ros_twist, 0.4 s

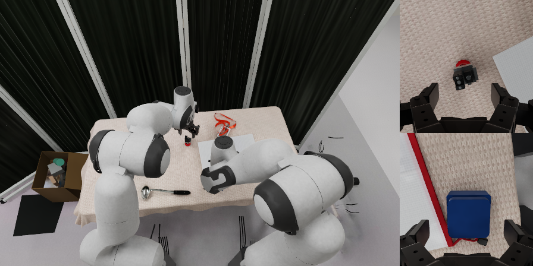R 360 -75 78, 0 0 -100, -100 9 0, 85. L 599 83 101, 0 -1 -100, -30 -96 1, 61. Camera -105 11 1156, 56 0 -83, 0 -100 0

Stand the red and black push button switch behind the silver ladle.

right_twist: {linear: {x: -0.002, y: -0.002, z: -0.002}, angular: {x: 0.00, y: 0.00, z: 0.00}}
right_gripper: {position: 0.085}
left_twist: {linear: {x: 0.001, y: 0.000, z: -0.001}, angular: {x: 0.00, y: 0.00, z: 0.02}}
left_gripper: {position: 0.061}
